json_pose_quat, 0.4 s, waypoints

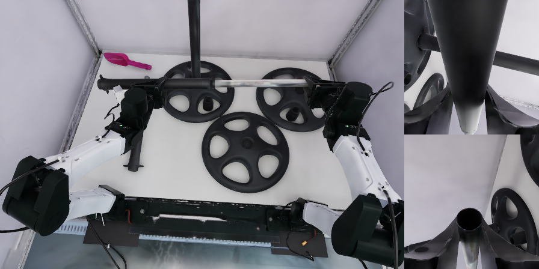R 399 -311 252, 96 2 -28, -28 -7 -96, 24. L 390 171 220, 97 -4 -22, 23 7 97, 37. Camera -107 9 825, 46 2 -89, 6 -100 0
{"right": {"position": [0.399, -0.311, 0.252], "rotation": [0.414, -0.591, 0.542, -0.432], "gripper": 0.024}, "left": {"position": [0.390, 0.171, 0.220], "rotation": [0.467, 0.544, 0.563, 0.412], "gripper": 0.037}}

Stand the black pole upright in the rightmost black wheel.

{"right": {"position": [0.400, -0.317, 0.250], "rotation": [0.405, -0.585, 0.546, -0.442], "gripper": 0.056}, "left": {"position": [0.390, 0.172, 0.218], "rotation": [0.463, 0.545, 0.564, 0.412], "gripper": 0.000}}
